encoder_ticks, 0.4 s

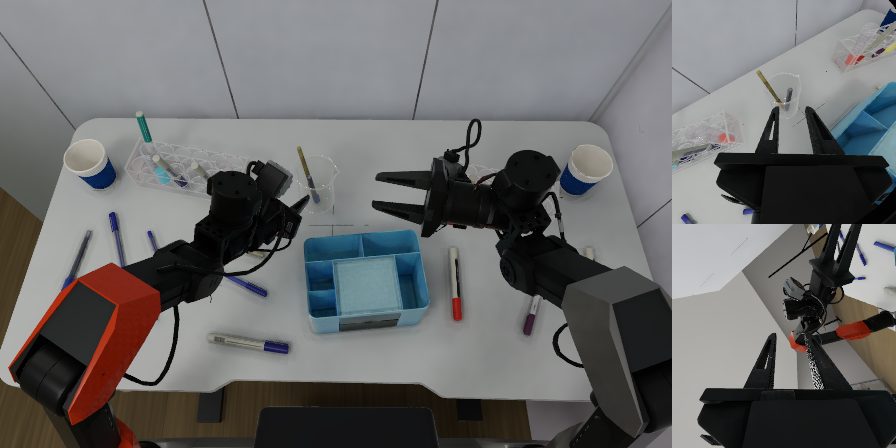R joints 18 108 -58 -48 63 122, 340 -58 287, 16 99 0, -50 8 -86, 34. L joints -30 111 -62 -23 -3 6, 419 77 145, 77 -48 -42, -57 -82 -9, 34. Camera 5 -5 853, 45 1 -89, 1 -100 -1
2252,3274,1384,1504,2760,3432,34,1703,3308,1346,1790,2017,2113,34

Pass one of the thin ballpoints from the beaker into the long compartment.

2256,3274,1388,1502,2753,3436,33,1703,3328,1326,1789,2018,2113,33
